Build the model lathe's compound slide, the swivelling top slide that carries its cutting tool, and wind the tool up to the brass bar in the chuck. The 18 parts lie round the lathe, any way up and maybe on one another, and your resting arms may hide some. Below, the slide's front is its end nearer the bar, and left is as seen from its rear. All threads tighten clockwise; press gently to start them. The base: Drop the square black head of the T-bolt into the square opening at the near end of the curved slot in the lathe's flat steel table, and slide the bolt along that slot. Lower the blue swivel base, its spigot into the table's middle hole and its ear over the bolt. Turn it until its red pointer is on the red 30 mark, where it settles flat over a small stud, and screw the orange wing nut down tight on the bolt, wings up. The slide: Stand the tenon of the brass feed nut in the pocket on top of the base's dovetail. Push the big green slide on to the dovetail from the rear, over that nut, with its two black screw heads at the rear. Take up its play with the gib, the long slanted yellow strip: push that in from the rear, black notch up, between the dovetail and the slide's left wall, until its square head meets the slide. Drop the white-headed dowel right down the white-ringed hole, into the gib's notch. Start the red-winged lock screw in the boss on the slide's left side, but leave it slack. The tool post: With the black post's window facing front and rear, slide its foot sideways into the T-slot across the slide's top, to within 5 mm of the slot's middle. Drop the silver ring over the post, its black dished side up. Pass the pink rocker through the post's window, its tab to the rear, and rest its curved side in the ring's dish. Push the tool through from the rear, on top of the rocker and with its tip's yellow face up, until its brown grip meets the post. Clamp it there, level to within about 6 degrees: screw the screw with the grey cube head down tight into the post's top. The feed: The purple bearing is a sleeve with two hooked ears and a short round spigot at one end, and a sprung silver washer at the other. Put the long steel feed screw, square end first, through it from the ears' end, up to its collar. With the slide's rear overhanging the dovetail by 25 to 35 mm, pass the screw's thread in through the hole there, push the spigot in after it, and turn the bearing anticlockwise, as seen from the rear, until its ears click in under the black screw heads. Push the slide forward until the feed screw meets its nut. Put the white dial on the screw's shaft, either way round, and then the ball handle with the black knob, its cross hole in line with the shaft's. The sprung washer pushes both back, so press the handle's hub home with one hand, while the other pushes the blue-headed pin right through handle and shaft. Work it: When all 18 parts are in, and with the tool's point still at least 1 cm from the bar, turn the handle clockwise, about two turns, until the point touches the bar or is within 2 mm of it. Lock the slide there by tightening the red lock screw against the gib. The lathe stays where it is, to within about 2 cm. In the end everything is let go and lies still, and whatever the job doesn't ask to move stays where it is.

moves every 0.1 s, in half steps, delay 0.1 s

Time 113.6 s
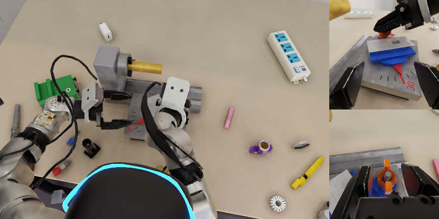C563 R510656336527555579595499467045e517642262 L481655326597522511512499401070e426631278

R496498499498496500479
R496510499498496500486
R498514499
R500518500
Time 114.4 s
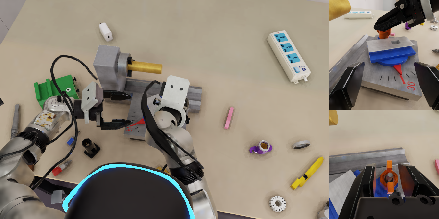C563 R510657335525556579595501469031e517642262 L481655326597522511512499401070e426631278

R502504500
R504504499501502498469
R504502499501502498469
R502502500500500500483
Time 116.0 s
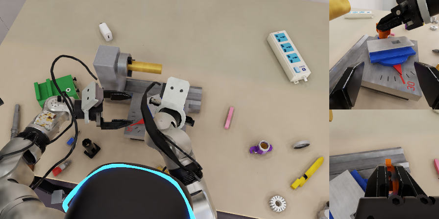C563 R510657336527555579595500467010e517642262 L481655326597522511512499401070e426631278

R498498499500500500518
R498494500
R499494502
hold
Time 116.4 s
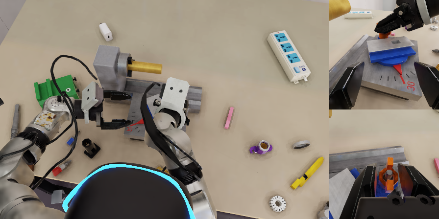C563 R510658335527556578595500468029e517642262 L481655326597522511512499401070e426631278

hold
R500476500500500500525
R500454500500500500525
R498470500500498500490
R498502499498498500478
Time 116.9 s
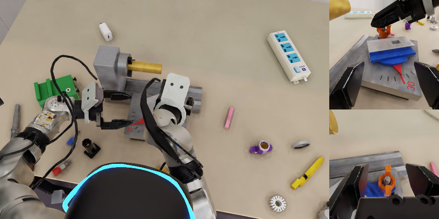C563 R510653336528555579594500467048e516641263 L481655326597522511512499401070e426631278

R500514498498498500486
R500518500
R500520500
R500524500
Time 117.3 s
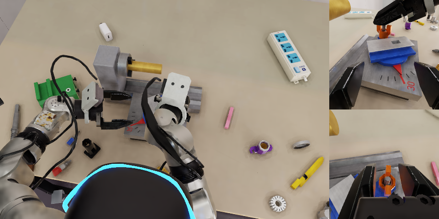C563 R510654336526556579595501468031e516641263 L481655326597522511512499401070e426631278

R501524498
R504520499
R504512499
R504508499
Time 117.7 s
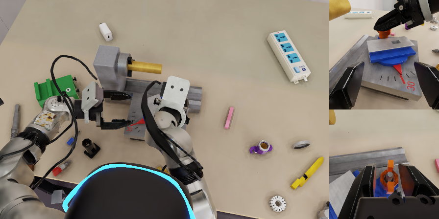C563 R510657336526556579595502468031e517642262 L481655326597522511512499401070e426631278

R504506499500500498469
R504506499500500498469
R502504500500500498482
R500504498500500498493
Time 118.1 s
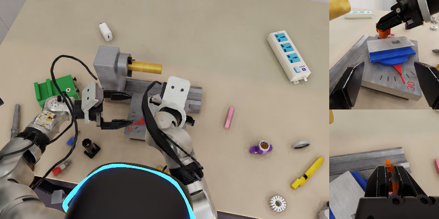C563 R510657336526556579595501468008e517642262 L481655326597522511512499401070e426631278

R501504498500500498493
R502504500500500498493
R502504500
R503504497
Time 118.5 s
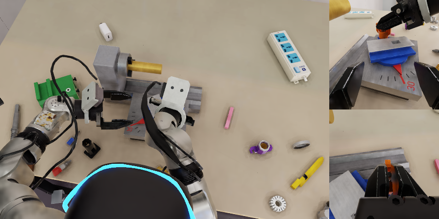C563 R510657336526555579595501468008e517642262 L481655326597522511512499401070e426631278

R503504497
R503504497
R504504499
R504504499
R504504499
R501504498
R501504498
R502504500
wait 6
R500502498498502500524
R500504498498502500524
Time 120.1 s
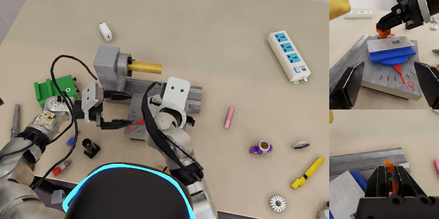C563 R510657336526555579595500468010e517643262 L481655326597522511512499401070e426631278

R498498500500502502518
R497494503
R497492503
R497490503
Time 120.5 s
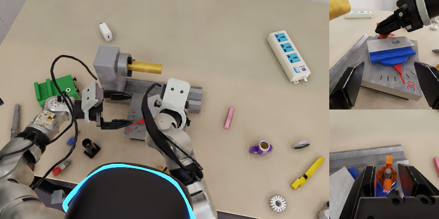C563 R510659335527557578595499468030e517643262 L481655326597522511512499401070e426631278

R497492503
R499470502502500501524
R499448502502500500524
R498458500498476499514
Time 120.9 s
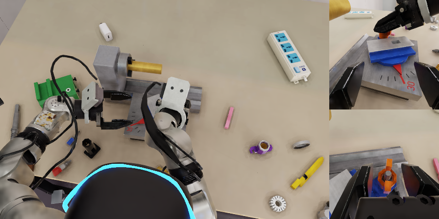C563 R511654336528555579594499467052e518642263 L481655326597522511512499401070e426631278

R495482497493452498500
R493496496488426495500
R482498492486410495500
R477498489484404494500
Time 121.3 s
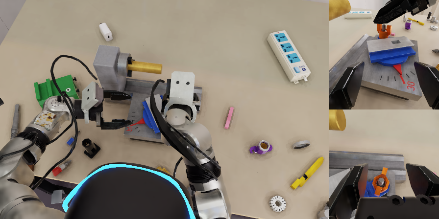C563 R511652336507558582600496495053e526639264 L481655326597522511512499401070e426631278

R474502486483402496500
R476506485481402496500
R484508485481404496500
R491506490485408495500
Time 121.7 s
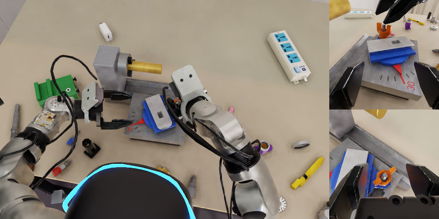C563 R507651334463566566585495553053e542627267 L481655326597522511512499401070e426631278

R500504492486412493500
R509502494490430494500
R516500498492446494500
R516498500495472497500
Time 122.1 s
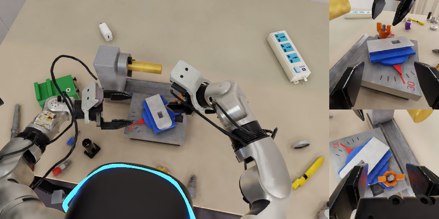C563 R504652331438571534548500588053e542616271 L481655326597522511512499401070e426631278

R518494506500490498500
R518492506
R510490508
R508488506
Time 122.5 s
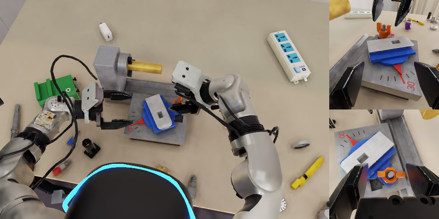C563 R505653331437573526539501592053e539615273 L481655326597522511512499401070e426631278

R508488508
R506488507
R503492505
R500496502
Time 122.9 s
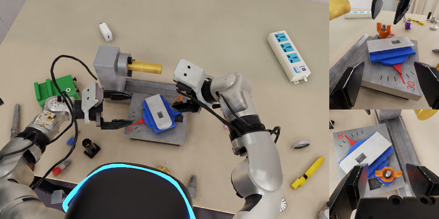C563 R506652331437572527540501592053e538615273 L481655326597522511512499401070e426631278

hold
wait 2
R502514501500502500500
R502528501500504500500
R505538503
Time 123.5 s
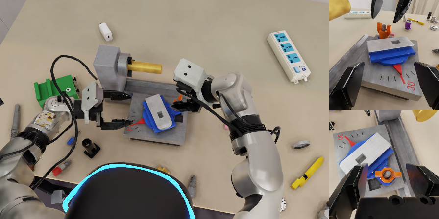C563 R506653332437572528541500591053e538615273 L481655326597522511512499401070e426631278

R504540501500506500500
R504528501
R502516500
R500506500502500500460
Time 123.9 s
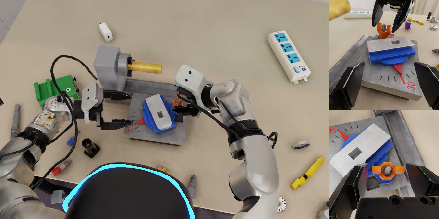C563 R506657332437572530543500590053e538618272 L481655326597522511512499401070e426631278

R500506500500500500460
R500506498500500500460
R501506498498500500461
R500504498500500500461
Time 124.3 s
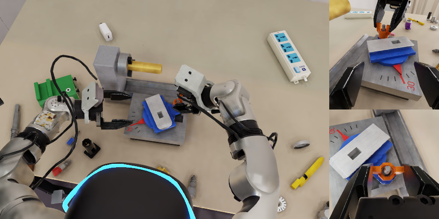C563 R506657332437572530543499590040e538618272 L481655326597522511512499401070e426631278

R500506498498500500461
R500506500498524500490
R502506500498546500490
R502506500500566498490
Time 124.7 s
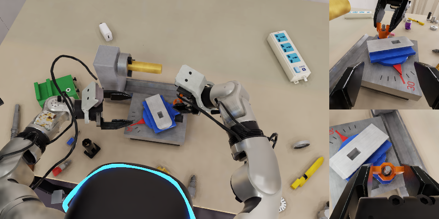C563 R507657332439571534548499588040e540619271 L481655326597522511512499401070e426631278

R504506499498574499490
R504506499498576499490
R505508497496574501490
R509506494496574501490
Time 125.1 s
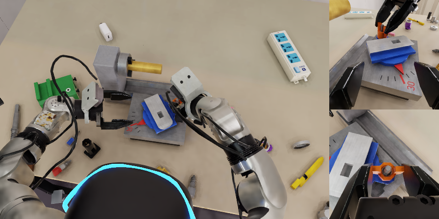C563 R507658334459571558580497559040e542625268 L481655326597522511512499401070e426631278

R511506493496576501490
R512508491494574501490
R514508490495574503490
R512508491495572503490
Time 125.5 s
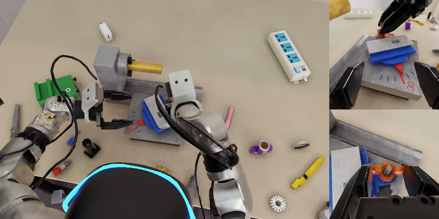C563 R508658334489570571598498517040e531635267 L481655326597522511512499401070e426631278

R511508493496574501490
R509508496498564500490
R507506496498556499490
R505506495500534498490
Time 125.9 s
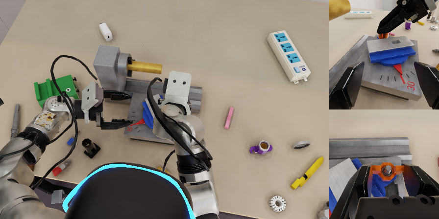C563 R509658333520571568596500472040e517638266 L481655326597522511512499401070e426631278

R501506496500514498490
R497504497
R497506497
R497506497
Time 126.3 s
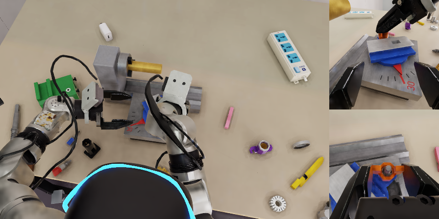C563 R510658333524571566594501466040e514637266 L481655326597522511512499401070e426631278

R497506497
R499506496
R499506496
R499506496
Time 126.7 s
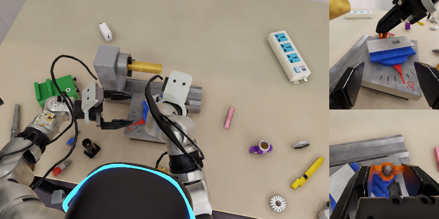C563 R509658333524571567594501466040e514638266 L481655326597522511512499401070e426631278

R500504498
R500504498
R500504498
R500504498
R500504498
R500504498
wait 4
R500504498498500500514
R500504500498500500513
R500504500498500500512
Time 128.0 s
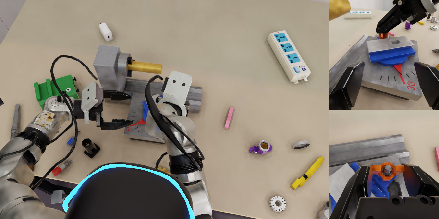C563 R510659333524571566594499466045e514638266 L481655326597522511512499401070e426631278

R498486507
R495486505
R495486505
R497486505
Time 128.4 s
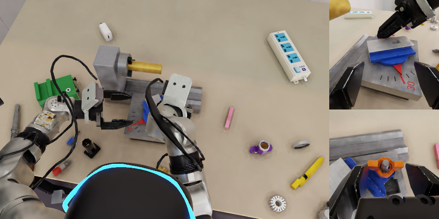C563 R510660332525572565594498466052e514638266 L481655326597522511512499401070e426631278

R497468505
R499452502
R499462502502478501478
R496484501503456503478
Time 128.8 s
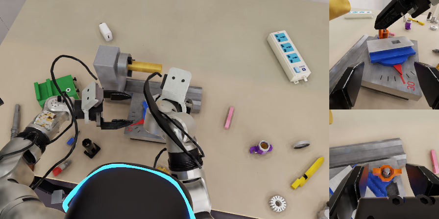C563 R509654333524570567595499467048e515636267 L481655326597522511512499401070e426631278

R494494501507430504487
R484498500509414504500
R476498495510404506500
R471502492508402506500
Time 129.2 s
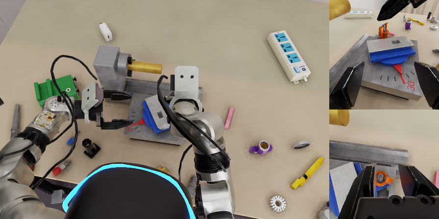C563 R511652335496567574600500505031e528635267 L481655326597522511512499401070e426631278

R472498494508402508500
R475496498510404508500
R486496501512408507500
R492496502512410507500
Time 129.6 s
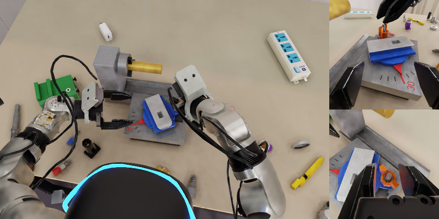C563 R504652333446562557575504566031e543626267 L481655326597522511512499401070e426631278

R501504504514424505500
R511514504511438504500
R515530505509464502500
R520542506506486499500
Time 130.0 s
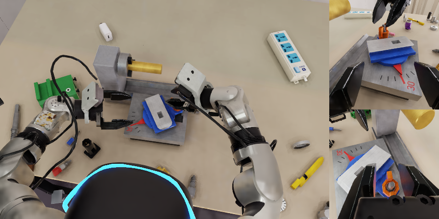C563 R501654333424556533541502591031e539622271 L481655326597522511512499401070e426631278

R524530505
R518510506
R514496507502504501469
R510494506500504502469
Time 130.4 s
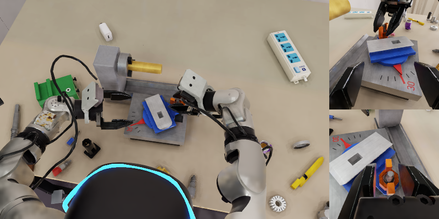C563 R503659333425557532539500592025e534622273 L481655326597522511512499401070e426631278

R507492504500504502482
R509494504500504502493
R507494504500504502493
R507494504500504502493
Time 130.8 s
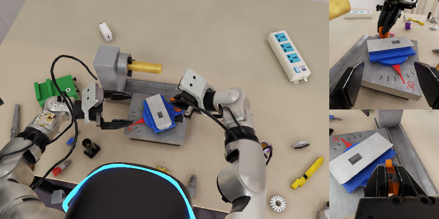C563 R504658333425557532539501592008e535622272 L481655326597522511512499401070e426631278

R508496506502526501493
R508496508502548500493
R506496509501568498493
R508498508500576498493
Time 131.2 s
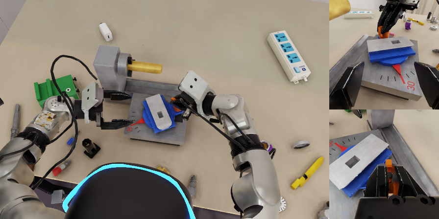C563 R504658334430556544554500584008e541626268 L481655326597522511512499401070e426631278

R508496508500578500493
R510496506500578500493
R511496504500578500492
R513496501500576502493
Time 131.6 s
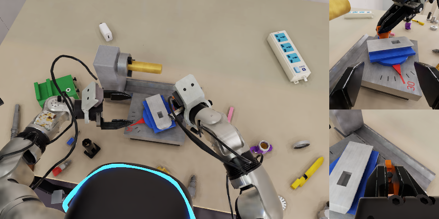C563 R506659335458557571586499552009e543633263 L481655326597522511512499401070e426631278

R512498499500576502492
R512498497500576502493e410546493
R514498497500576500493
R513498495500574500493
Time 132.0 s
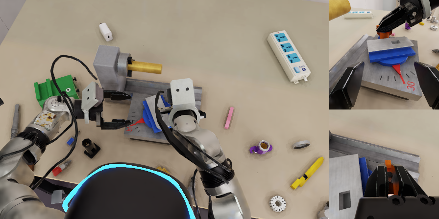C563 R509658336500556583600499501009e529641262 L481655326597522511512499401070e426631278

R511498493502566500493
R506498492502558500492
R502498493502534500492
R499498496501516498492
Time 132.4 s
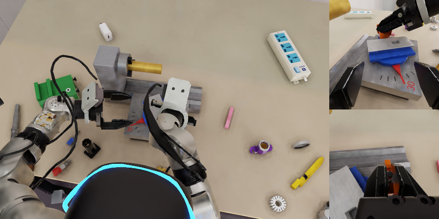C563 R510658336524557579596500471009e518643262 L481655326597522511512499401070e426631278

R495498497
R495498497
R495498497
R495498497
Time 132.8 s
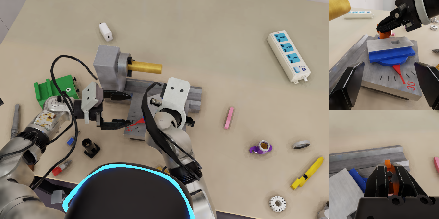C563 R511658336528557578594499467009e516642262 L481655326597522511512499401070e426631278

R495498497
R497498497
R497498497
hold
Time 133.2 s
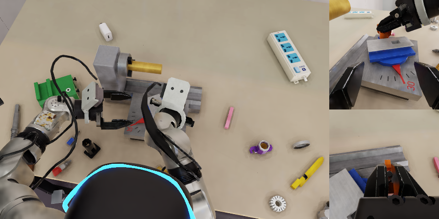C563 R511658336528556578594500466009e516642262 L481655326597522511512499401070e426631278

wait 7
R497498497500500500523
R497498497500500500523
R496502499500498500517
R496504501
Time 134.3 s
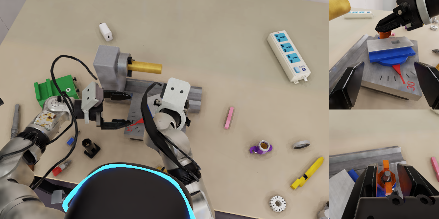C563 R511658335530555578593499464029e516643262 L481655326597522511512499401070e426631278

R496504501
hold
hold
R500478500500500500525
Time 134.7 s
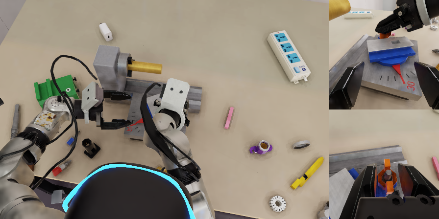C563 R511658335530556578594499465030e516642262 L481655326597522511512499401070e426631278

R500456500500500500525
R498458500498476500514
R496478499494454499500
R493492498489428496500
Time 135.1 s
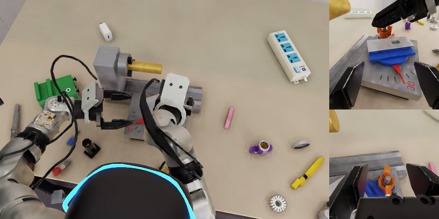C563 R511653335525555579596496472053e518641263 L481655326597522511512499401070e426631278

R482496494485414497500
R480494493485406497500
R477498489483404498500
R478498487483404498500
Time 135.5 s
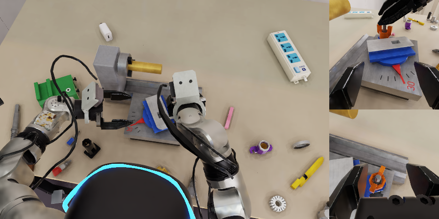C563 R511652335484563576596491528053e536634266 L481655326597522511512499401070e426631278

R483500488484406500500
R489500490485408497500
R496498493487410497500
R503506495489424496500
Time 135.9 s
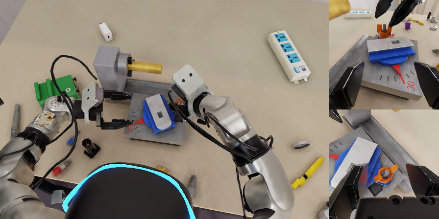C563 R506653332450569552569496572053e545622268 L481655326597522511512499401070e426631278

R512514499493440496500
R513526503498466499500
R516532506502486500500
R514518509
